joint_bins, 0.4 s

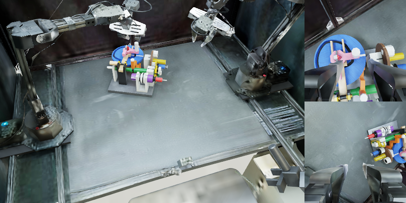R joints -2 -23 13 -5 85 -47, 29 -182 291, 9 26 -96, 69 68 25, 28. L joints 21 8 0 24 55 -43, 238 34 215, 47 -33 -82, -58 -82 0, 40. Camera -712 228 864, 64 -19 -74, -29 -96 0

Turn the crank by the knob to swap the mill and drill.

127 124 127 130 131 140 119 128 128 128 128 128 128 170
